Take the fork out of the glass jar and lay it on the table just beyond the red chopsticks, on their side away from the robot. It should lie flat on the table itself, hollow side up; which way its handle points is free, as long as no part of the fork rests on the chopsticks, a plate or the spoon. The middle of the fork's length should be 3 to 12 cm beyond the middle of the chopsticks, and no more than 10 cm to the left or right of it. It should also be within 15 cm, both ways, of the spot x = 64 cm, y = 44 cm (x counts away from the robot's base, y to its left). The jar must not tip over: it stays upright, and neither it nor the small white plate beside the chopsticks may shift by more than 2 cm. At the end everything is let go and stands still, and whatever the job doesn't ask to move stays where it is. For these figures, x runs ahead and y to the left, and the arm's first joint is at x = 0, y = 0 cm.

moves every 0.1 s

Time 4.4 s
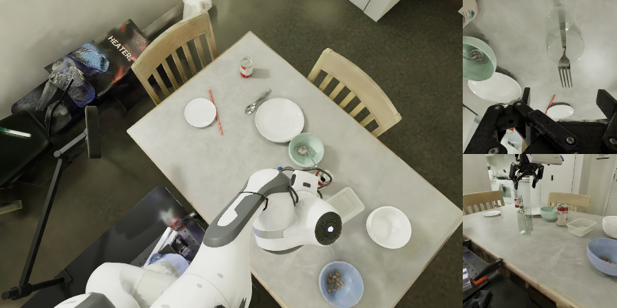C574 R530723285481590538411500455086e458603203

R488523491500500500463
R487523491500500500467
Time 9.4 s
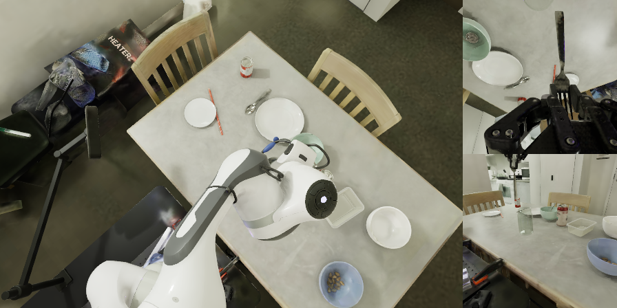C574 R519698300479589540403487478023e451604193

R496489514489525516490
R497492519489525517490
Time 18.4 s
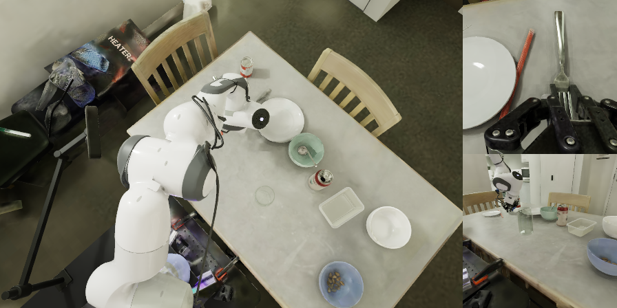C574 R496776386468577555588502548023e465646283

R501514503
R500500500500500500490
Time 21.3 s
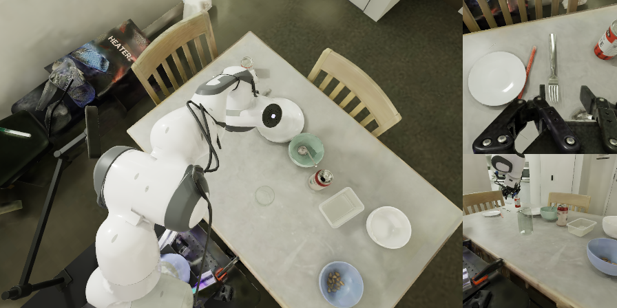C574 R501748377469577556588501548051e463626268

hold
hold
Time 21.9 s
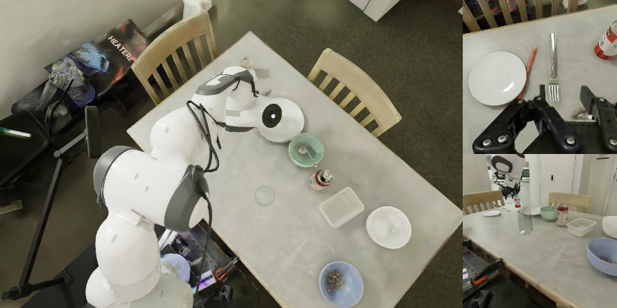C574 R501748377468577556588502548051e463626268

hold
hold
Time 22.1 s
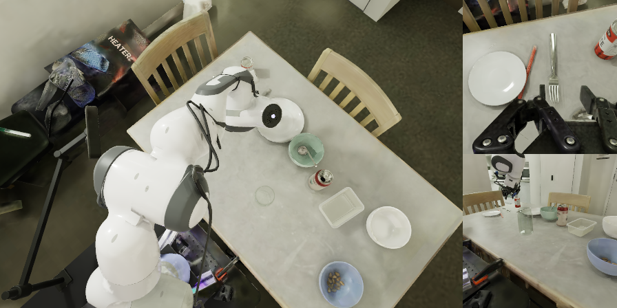C574 R501748377468577556588502548051e463626268

hold
hold
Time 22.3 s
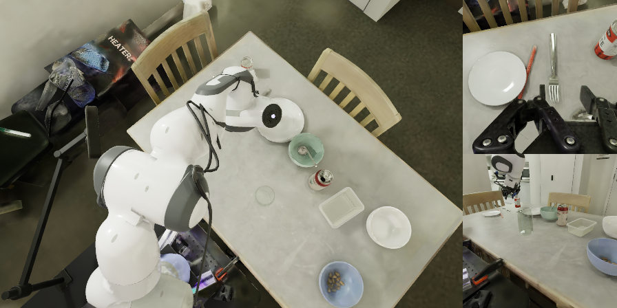C574 R501748377468577556588502548051e463626268

done
